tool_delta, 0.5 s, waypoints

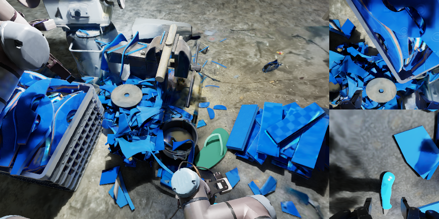R 196 786 80, 46 88 -9, 18 0 98, 52. L -330 432 431, 18 97 19, -73 0 68, 87. Camera 857, 0 83 56, 100 -1 0

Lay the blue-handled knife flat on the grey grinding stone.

R504501520500500500491 L501500500500500500501
